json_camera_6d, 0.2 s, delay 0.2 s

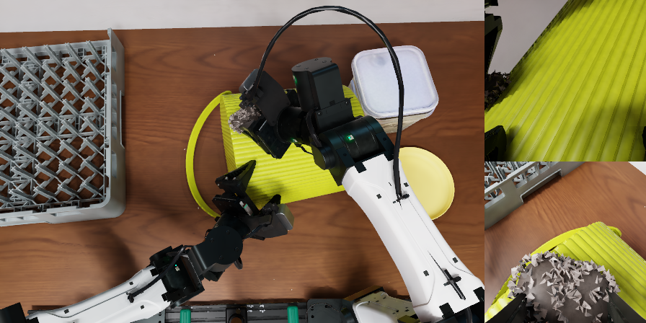R 17 -74 674, -63 -16 76, 56 -77 31, 44. L 40 42 695, 53 -70 48, 51 72 47, 90. Camera 885, 0 -32 -95
{"right": {"position": [0.017, -0.074, 0.674], "rotation": [-0.536, -0.620, -0.573, 0.560, -0.769, 0.308], "gripper": 0.044}, "left": {"position": [0.040, 0.042, 0.695], "rotation": [0.677, 0.002, -0.736, 0.513, 0.715, 0.474], "gripper": 0.090}}

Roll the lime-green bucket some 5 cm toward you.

{"right": {"position": [0.006, -0.073, 0.678], "rotation": [-0.543, -0.629, -0.556, 0.559, -0.765, 0.319], "gripper": 0.037}, "left": {"position": [0.039, 0.042, 0.699], "rotation": [0.695, -0.008, -0.719, 0.507, 0.714, 0.483], "gripper": 0.091}}
